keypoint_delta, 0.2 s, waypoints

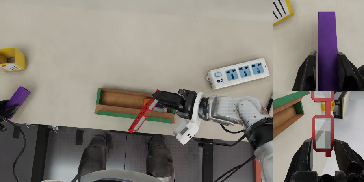R 54 668 115, -87 43 26, -39 -90 17, 27. L -359 799 117, 46 69 56, 82 -9 -56, 22. Camera 852, 0 98 19, 100 0 0

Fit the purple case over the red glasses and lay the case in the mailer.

R490496497504492521512514516 L519490499506490504527489494
